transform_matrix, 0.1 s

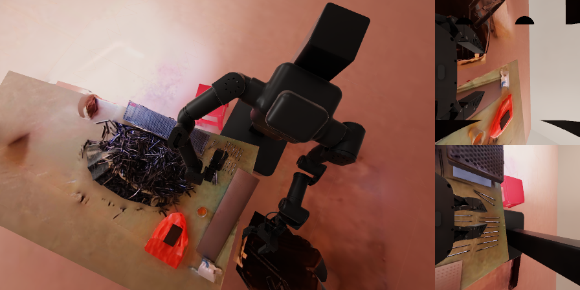R 183 -174 58, -64 -5 -77, -7 100 -1, 36. L 599 212 154, 82 -17 -54, -18 -98 3, 108. Camera 341 -132 1186, -16 -8 -98, -47 88 0
right matrix: -0.767 -0.067 -0.639 0.183 -0.049 0.998 -0.047 -0.174 0.640 -0.005 -0.768 0.058; gripper: 0.036
left matrix: 0.536 -0.180 0.825 0.599 -0.072 -0.983 -0.167 0.212 0.841 0.030 -0.540 0.154; gripper: 0.108

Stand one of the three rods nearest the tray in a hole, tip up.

right matrix: -0.766 -0.069 -0.639 0.180 -0.052 0.998 -0.046 -0.174 0.640 -0.002 -0.768 0.053; gripper: 0.012
